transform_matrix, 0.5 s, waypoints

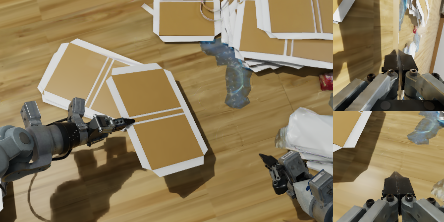R 342 -252 105, 70 32 -63, 42 -91 1, 0. L 474 38 144, 20 -84 -50, 11 -48 87, 3. Camera 123 22 1209, 32 -6 -95, -19 -98 0
right matrix: 0.571 0.420 0.705 0.342 0.269 -0.907 0.323 -0.252 0.775 0.005 -0.632 0.105; gripper: 0.000
left matrix: 0.973 0.115 0.200 0.474 0.231 -0.483 -0.845 0.038 0.000 0.868 -0.496 0.144; gripper: 0.003

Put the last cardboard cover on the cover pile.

right matrix: 0.571 0.420 0.705 0.342 0.268 -0.908 0.323 -0.252 0.776 0.005 -0.631 0.105
left matrix: 0.693 0.359 0.626 0.567 0.721 -0.339 -0.604 0.122 -0.005 0.870 -0.494 0.129; gripper: 0.000
